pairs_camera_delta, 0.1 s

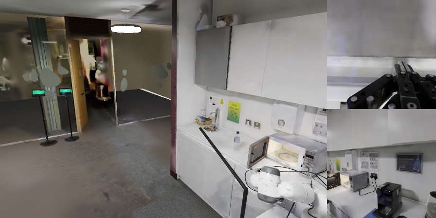R 1000 671 1680, 80 29 53, -48 -22 85, 0. Camera 1060, 0 -96 -27

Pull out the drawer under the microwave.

position x=+0 y=+9 z=+9 rotation rx=+1.5 ry=+0.1 rz=-0.1 grip=+1
